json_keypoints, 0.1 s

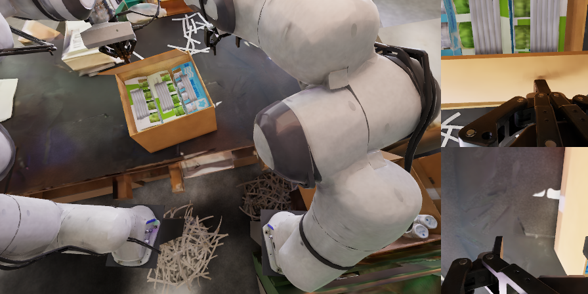R 617 -47 309, -1 -1 -100, -41 91 0, 88. L 565 315 308, -1 3 -100, -39 92 3, 0. Camera 43 -70 825, 35 5 -94, 4 -100 -4
{"right": {"points": [617.7, -46.6, 429.0, 638.9, -96.4, 309.2, 594.5, 1.8, 308.9]}, "left": {"points": [566.3, 311.4, 428.3, 561.1, 324.4, 308.7, 569.0, 306.0, 308.0]}}

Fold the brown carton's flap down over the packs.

{"right": {"points": [617.6, -46.4, 428.8, 638.9, -96.4, 308.9, 594.2, 2.3, 308.7]}, "left": {"points": [525.5, 294.0, 395.0, 520.4, 303.8, 275.1, 528.7, 285.5, 274.9]}}
